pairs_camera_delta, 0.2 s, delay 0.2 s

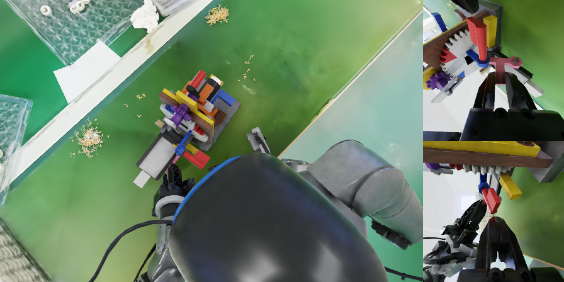R 6 60 673, -98 -7 21, 19 20 96, 0. L -81 59 659, -13 -64 76, -47 71 52, 14. Camera 765, 0 -19 -98

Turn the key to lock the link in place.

R: position x=-4 y=+0 z=+3 rotation rx=+0.2 ry=-0.9 rz=+0.3 | L: position x=+0 y=+0 z=+0 rotation rx=-0.1 ry=+0.0 rz=+0.0 grip=-14
